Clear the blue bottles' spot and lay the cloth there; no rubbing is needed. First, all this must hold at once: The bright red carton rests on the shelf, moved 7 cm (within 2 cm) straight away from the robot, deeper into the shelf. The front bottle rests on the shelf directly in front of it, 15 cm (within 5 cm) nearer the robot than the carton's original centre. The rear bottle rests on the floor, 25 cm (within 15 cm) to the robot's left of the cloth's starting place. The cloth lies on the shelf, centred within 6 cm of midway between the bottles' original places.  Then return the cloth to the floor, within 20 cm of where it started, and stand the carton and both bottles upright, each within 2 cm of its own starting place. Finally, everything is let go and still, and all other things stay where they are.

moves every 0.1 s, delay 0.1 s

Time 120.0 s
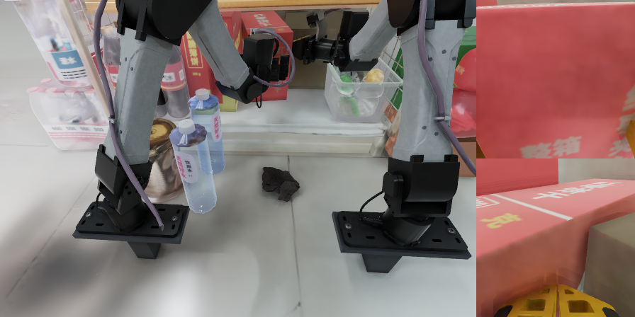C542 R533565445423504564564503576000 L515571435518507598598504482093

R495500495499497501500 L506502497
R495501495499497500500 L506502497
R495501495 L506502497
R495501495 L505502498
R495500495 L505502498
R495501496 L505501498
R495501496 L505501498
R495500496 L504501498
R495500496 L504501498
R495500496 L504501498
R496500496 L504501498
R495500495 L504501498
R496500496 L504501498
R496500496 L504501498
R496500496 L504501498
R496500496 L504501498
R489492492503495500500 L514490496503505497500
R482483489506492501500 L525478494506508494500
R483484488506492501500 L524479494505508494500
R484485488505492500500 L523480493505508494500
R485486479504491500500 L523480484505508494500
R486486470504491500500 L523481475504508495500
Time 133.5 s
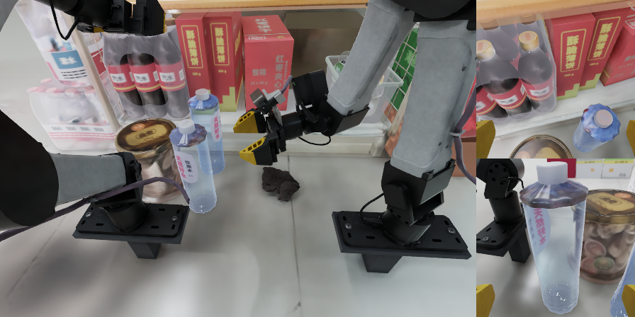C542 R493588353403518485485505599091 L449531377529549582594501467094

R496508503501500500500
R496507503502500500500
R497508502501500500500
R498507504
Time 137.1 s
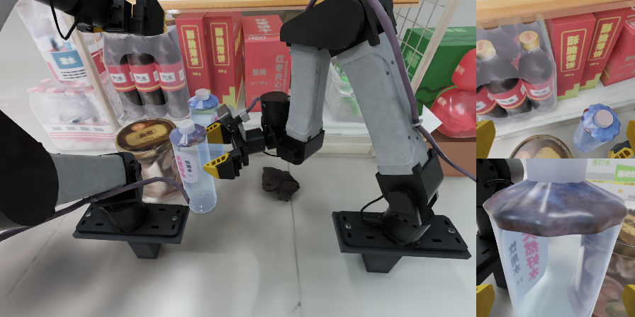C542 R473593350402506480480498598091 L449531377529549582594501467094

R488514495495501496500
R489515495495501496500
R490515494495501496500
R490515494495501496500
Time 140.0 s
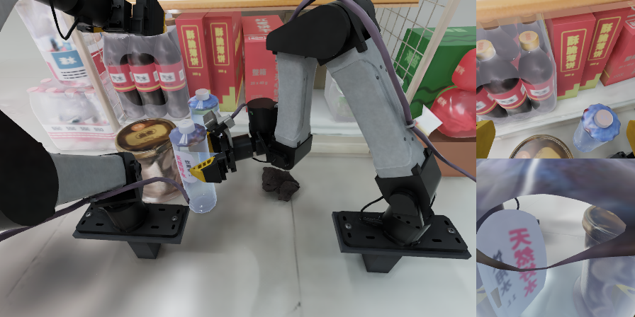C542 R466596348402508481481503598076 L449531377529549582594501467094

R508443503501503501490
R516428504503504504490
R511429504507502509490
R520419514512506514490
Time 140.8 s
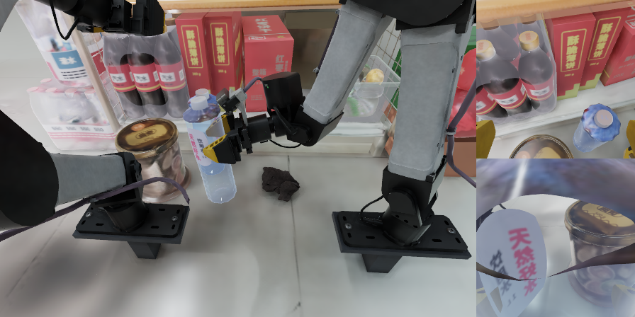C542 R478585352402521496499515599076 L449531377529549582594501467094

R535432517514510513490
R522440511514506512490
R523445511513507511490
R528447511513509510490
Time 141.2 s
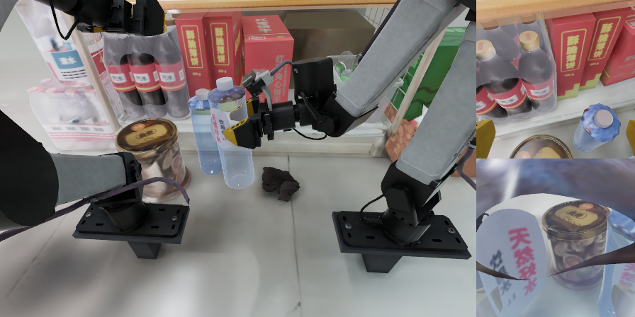C542 R489578357403520511514513598076 L449531377529549582594501467094

R531448512513510510490
R532446516515513510490
R533446517515515509490
R526451513514512509490
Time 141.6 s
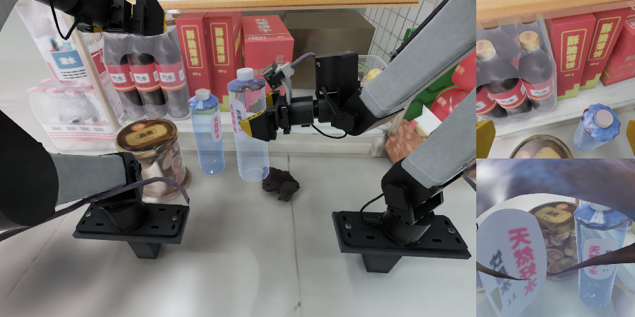C542 R500575361406520526529513595076 L449531377529549582594501467094

R527452515515514508490
R530454516515516508490
R537454519516520507490
R538454521516522507490
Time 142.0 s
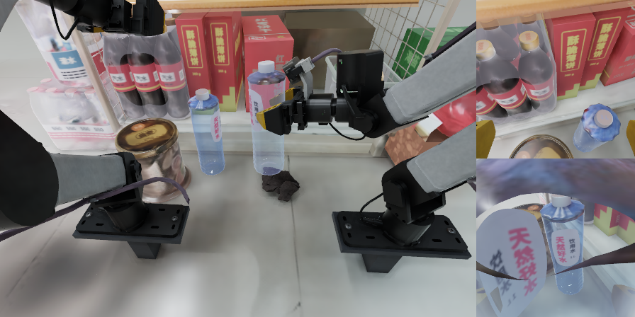C542 R510573365413520544547512588076 L449531377529549582594501467094

R538454522516522506490
R539454522516522505490
R540454522517523505490
R540453521518524504490
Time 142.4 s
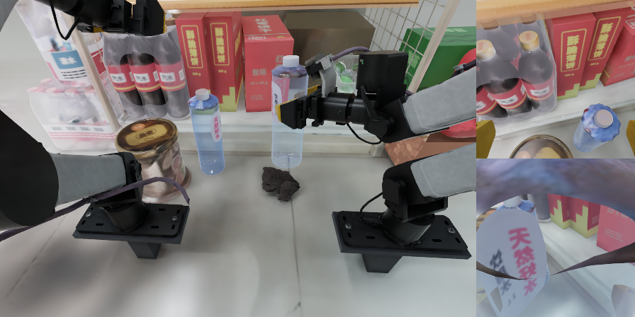C542 R523573371427521565568510573076 L449531377529549582594501467094

R537453520517522504490
R534453519517520504490
R529452517517517504490
R519452512517511503490
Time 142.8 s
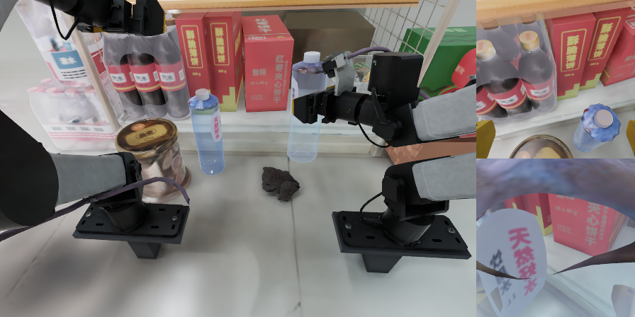C542 R534573377445521581583508555076 L449531377529549582594501467094

R515451510518509503490
R514450509518508503490
R514450510518508503490
R514448510519507503490
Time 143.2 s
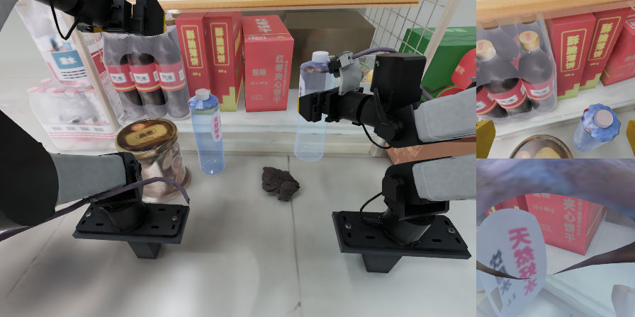C542 R539574379453522586588507546076 L449531377529549582594501467094

R513448509519506503490
R512448509519506503490
R511448508518506503490
R510448508518505502490
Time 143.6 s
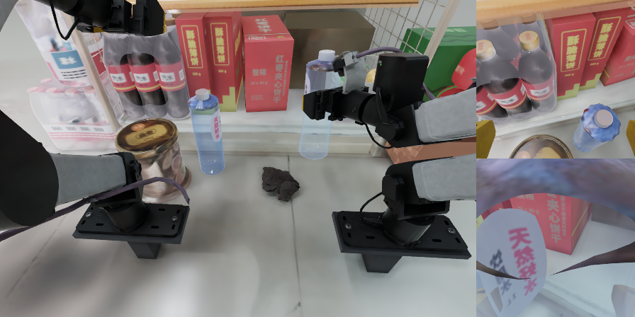C542 R542574380459522589591507540076 L449531377529549582594501467094

R508448507519504502490
R505447507519502502490
R503447506519501502490
R502447505519501502490
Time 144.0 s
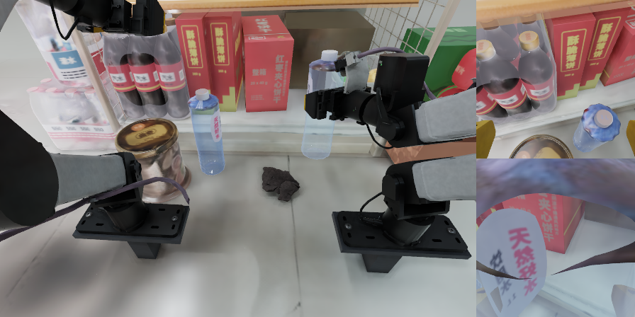C542 R544574381462523590593507537076 L449531377529549582594501467094

R502447505519501503490
R502447505519500503490
R501451505517500502490
R500463504512499501490
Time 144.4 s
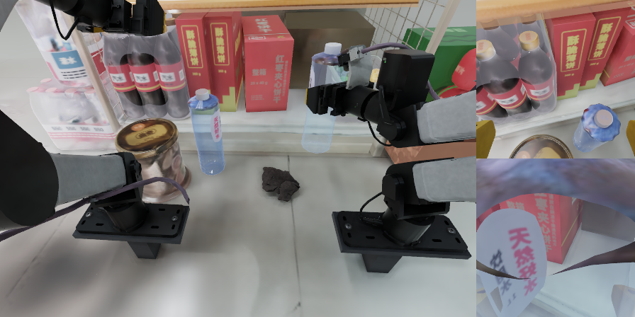C542 R545569382464515592593505536076 L449531377529549582594501467094

R498473504508499501490
R498479503506499501490
R498485502504499501490
R498491501
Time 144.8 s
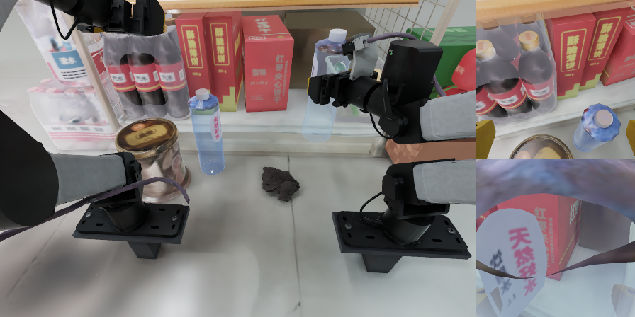C542 R545563383463509593593503536076 L449531377529549582594501467094

R499496501
hold
hold
hold
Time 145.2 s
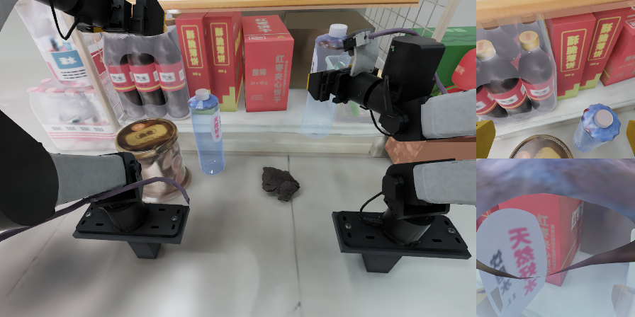C542 R544561383462507592593503537076 L449531377529549582594501467094

hold
R501502513
R503503527500501499490
R504509535498505499490
R505517535496508499490
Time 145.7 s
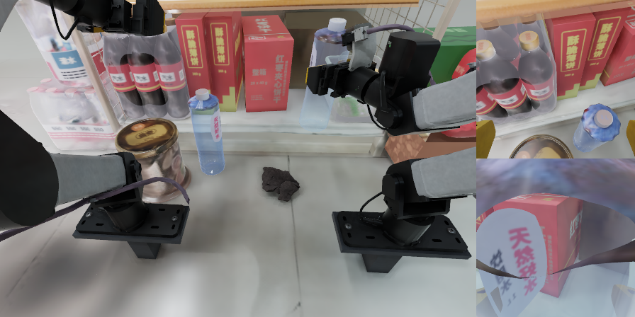C542 R544559388462503593593502538076 L449531377529549582594501467094

R505520536496508499490
R506518540496509499490
R504514528496506499490
R503509528497504499490
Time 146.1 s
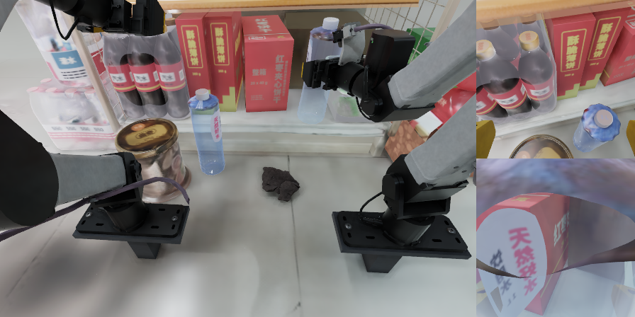C542 R546562402468505595595503532076 L449531377529549582594501467094

R501507532498503499490
R501507529
R501508530
R502509533
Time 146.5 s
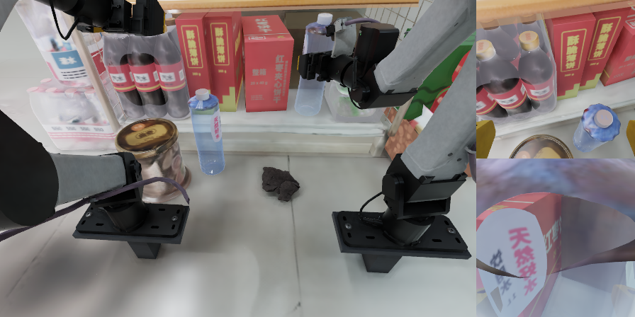C542 R545562412469505595595503531076 L449531377529549582594501467094

R502509529
R503508528
R505508526
R504509526497501499490
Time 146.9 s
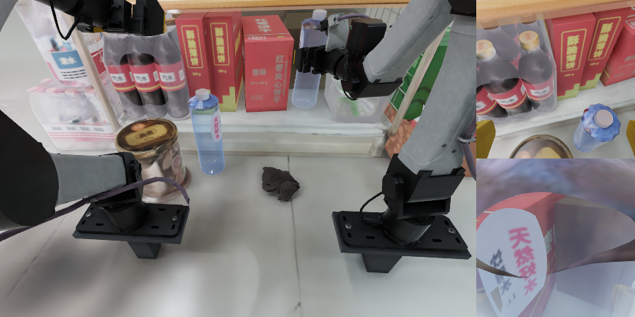C542 R545562423470505595595502530076 L449531377529549582594501467094

R504511516497501499490
R502512512497501499490
R501512511497500499490
R501511511
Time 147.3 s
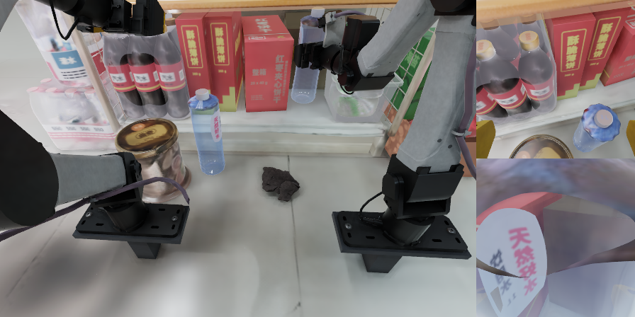C542 R545562430471505595596503529076 L449531377529549582594501467094

R501510509
R501512505496500499490
R501515502495500499490
R502518500494500498490
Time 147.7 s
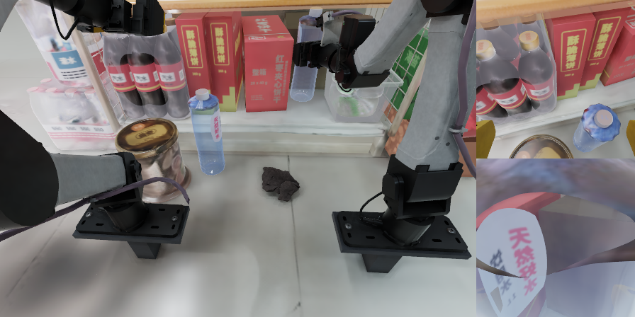C542 R545563434470505595596503529076 L449531377529549582594501467094

R502519500494500498490
R502517500495501498490
R502513499496501498490
R502512498497501498490
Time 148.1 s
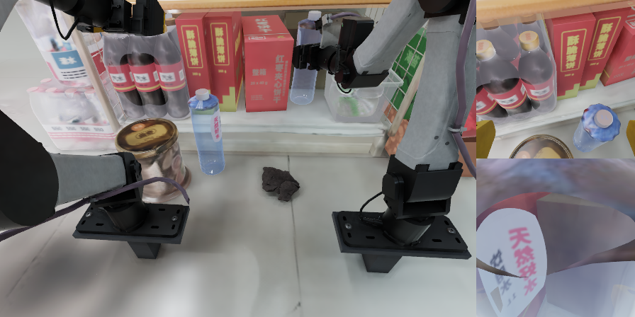C542 R545565434470508595595503530076 L449531377529549582594501467094

R502512498497501498490
R502512498497501498490
R502512498497501498490
R502512498497501498490
R502512498497501498490
R501512498497500499490
R501511498497500499490
R501511498497500499490
R501511498497500499490
R501511498497500499490
R501511498497500499490
R501510498497500499490
R501510498
R501510498
R501510498
R501509498
R501509498
R501509498
R501509498
R501509498
R501508498
R501508498
R501508498
R501508498
R501508498
R501507498
R501507498
R501507498
R501507498
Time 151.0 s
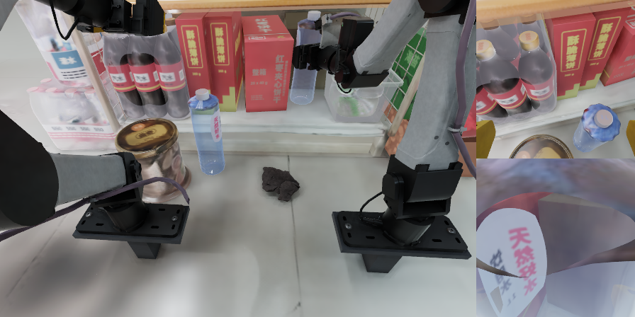C542 R545565434470508595595503530076 L449531377529549582594501467094

R501507499
R501507499
R501506499
R501506499
R501505499
R501504499
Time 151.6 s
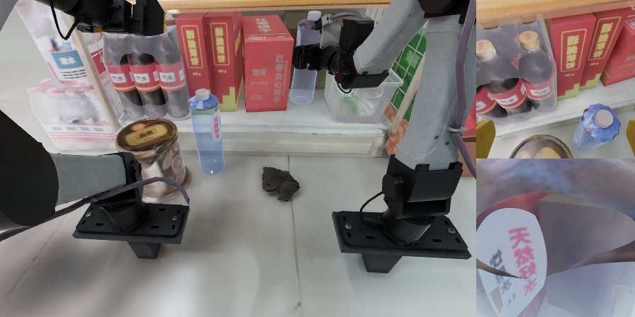C542 R545565434470508595595503530076 L449531377529549582594501467094

R500504500
R500504500
R501504500
R500504500499501500514
R500504500499501500514
R501504500499501500512
R497499501
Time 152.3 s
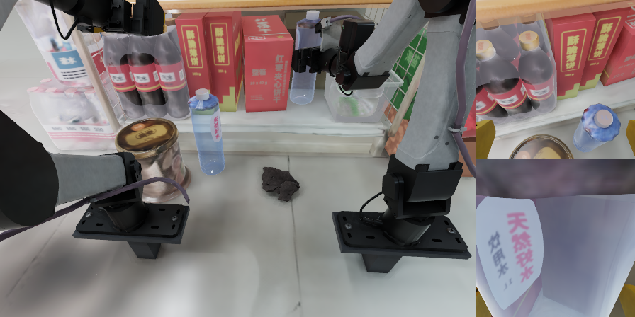C542 R546567434471510595595499530088 L449531377529549582594501467094

R497498501499500504500
R497498501499500505500
R497490500500500505500
R496483499501500505500
R496482499502499504500
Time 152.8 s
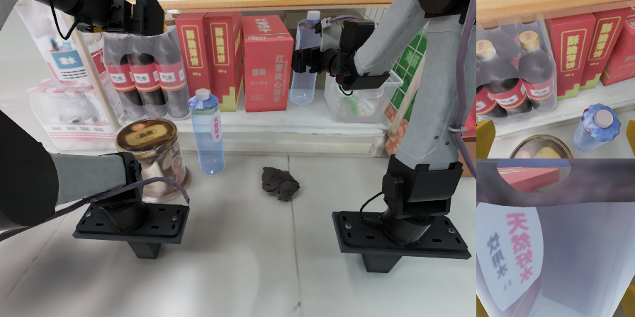C542 R546567434471510595596500529088 L449531377529549582594501467094

R496483499503499503500
R499482489504499502500
R502483478503499502500
R505482470503499502500
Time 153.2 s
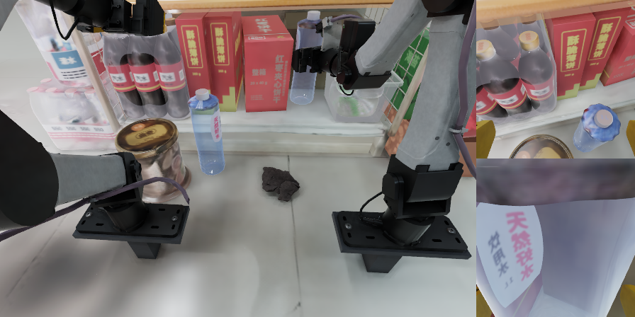C542 R547567432471512595596501529088 L449531377529549582594501467094

R507481469504498502500
R506479470504498502500
R505478470503497501500
R503475471503496500500
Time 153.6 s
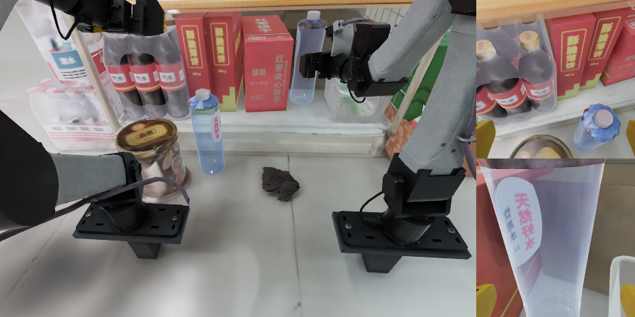C542 R551568421474514596597503526088 L449531377529549582594501467094

R501473475503496500500
R499470480505495499500
R496468488508495499500
R495466491509495499505
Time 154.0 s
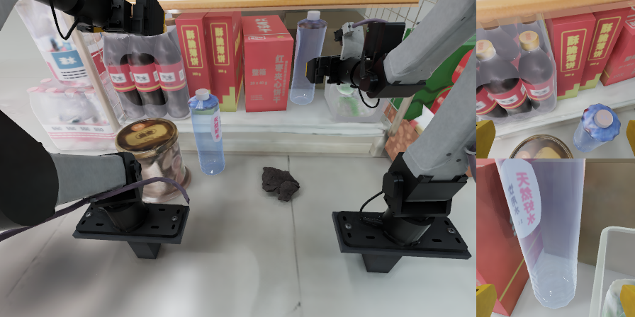C542 R554569413475522594597505525088 L449531377529549582594501467094

R495465492509495498505
R496464492509495498500
R496464492510495498500
R496465492510495498500
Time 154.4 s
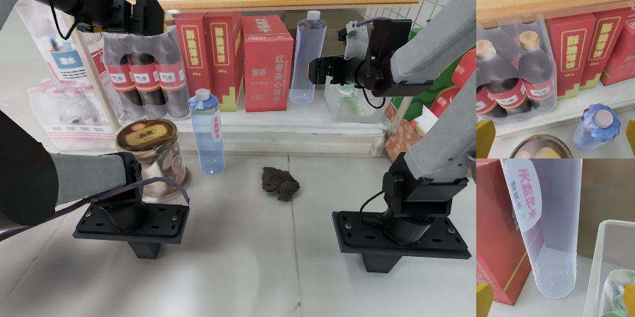C542 R555568410475524594597506524093 L449531377529549582594501467094

R495466492510495498500
R495466493510495498500
R494466496510495497500
R494467499510495497500
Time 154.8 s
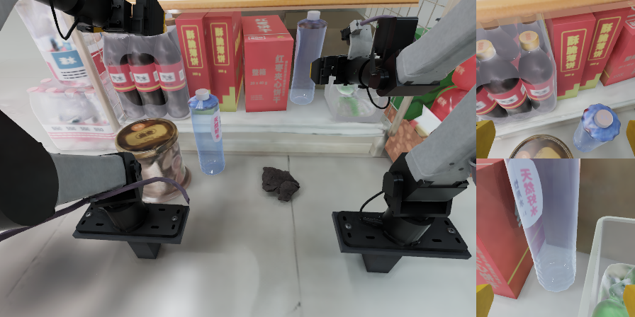C542 R555568407475525593597507524093 L449531377529549582594501467094

R494467501511495498500
R494467501512495498500
R494466501512495498500
R493467501511495498500
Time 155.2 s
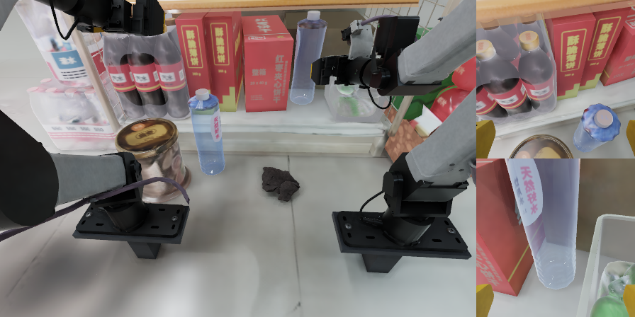C542 R555567406474525593597507525093 L449531377529549582594501467094

R494472502509496498500
R496478503507498498500
R498484504505499499500
R499487503504499500500
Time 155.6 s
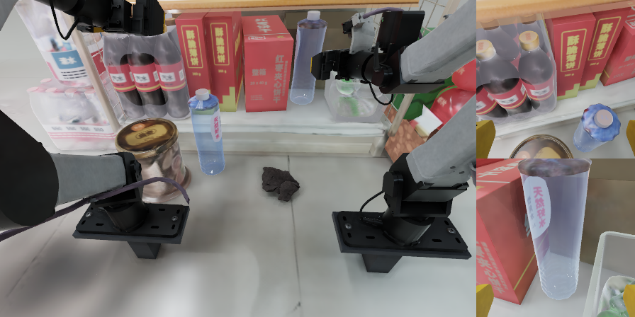C542 R554562406472520594596504528093 L449531377529549582594501467094

R499492502
R499496501
hold
hold
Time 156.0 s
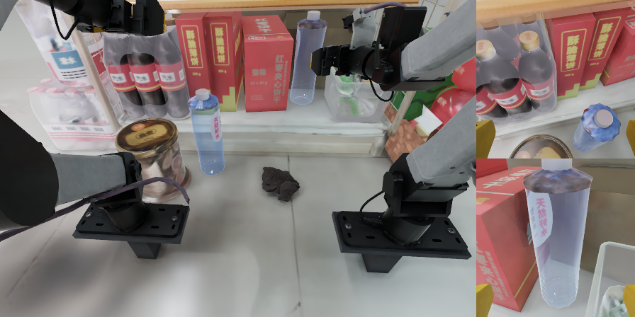C542 R554560407471517594596503529093 L449531377529549582594501467094

hold
hold
R496500486500494500500
R491500471501488500500
R489503465500485500500
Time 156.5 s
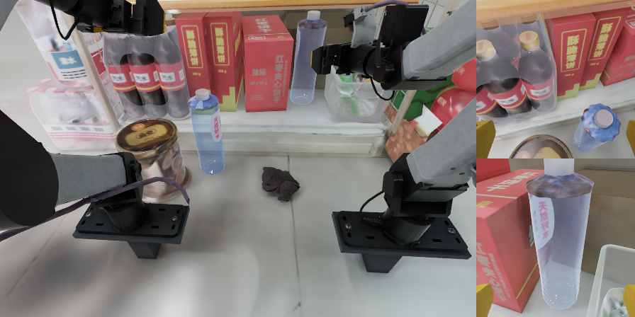C542 R554557406469515594595502531093 L449531377529549582594501467094

R480518462497481500500
R472528462495477499500
R475528470495481500500
R471529475495481499500
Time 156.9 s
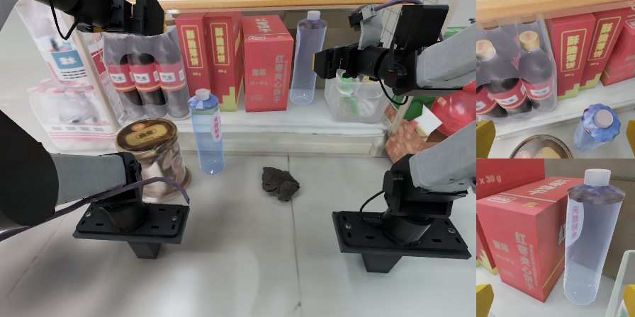C542 R549556396453512587588501548093 L449531377529549582594501467094

R466532479495480499500
R467532482495482499500
R462538483493481499500
R460540483493481498500
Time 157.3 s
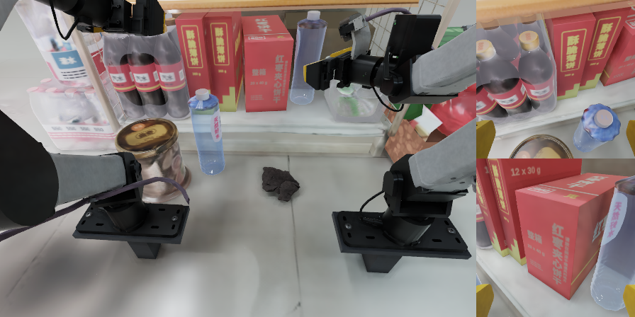C542 R540559391438512578578499562093 L449531377529549582594501467094

R462540483493482498500
R462540482493482498500
R461539482493481498500
R463539482492482498500
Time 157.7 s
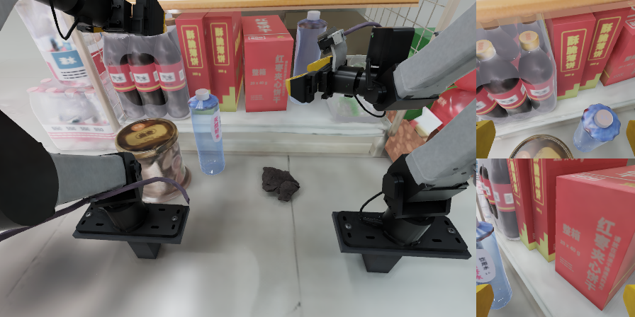C542 R528566388425514565565499576093 L449531377529549582594501467094

R463537482493481498500
R462533483495481498500
R464529485496482498500
R463526487497482498500
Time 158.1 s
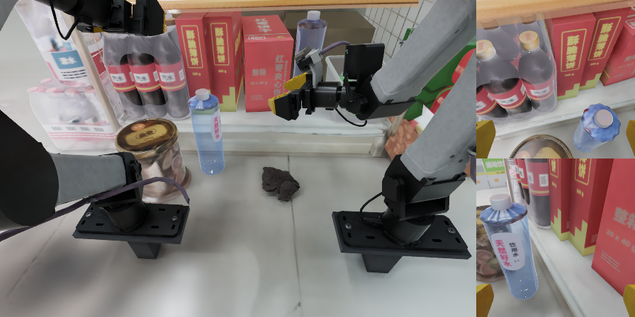C542 R517575384414518549550502587093 L449531377529549582594501467094

R462527488498481498500
R463528488497482498500
R476522489497487499500
R480520491498490500500
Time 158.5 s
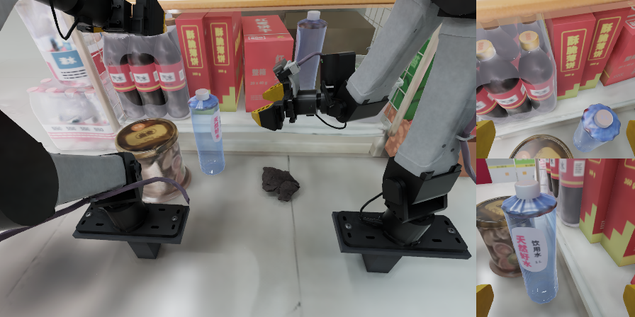C542 R506581382408519533534502594093 L449531377529549582594501467094

R482520493499491500500
R481524493497491500500
R484523492496492500500
R486520493496493500500
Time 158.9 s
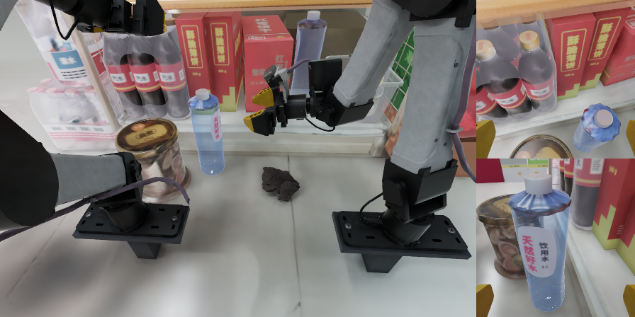C542 R500585382405517526526500596093 L449531377529549582594501467094

R488519492496494499500
R490517492496494499500
R490517492496495500500
R491517493497495500500
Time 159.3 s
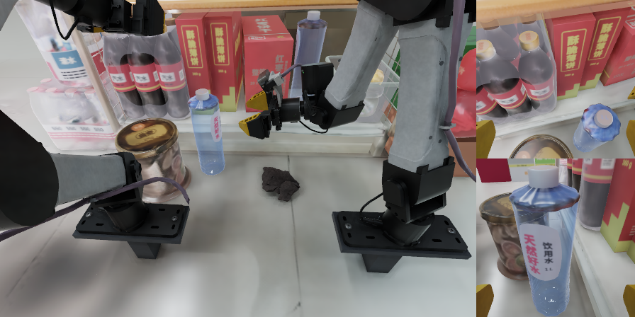C542 R497587382404517522522501598093 L449531377529549582594501467094

R491518492496495499500
R493516492495496499500
R495514491496496499500
R497513491496497499500
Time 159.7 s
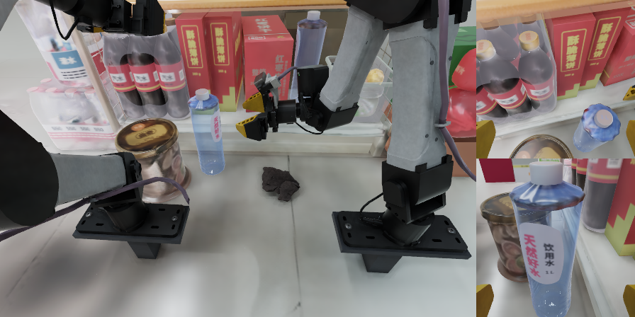C542 R495588382403516519519500598093 L449531377529549582594501467094

R498513492496498499500
R498513492495498499500
R498514492495498498500
R498511493496498498500
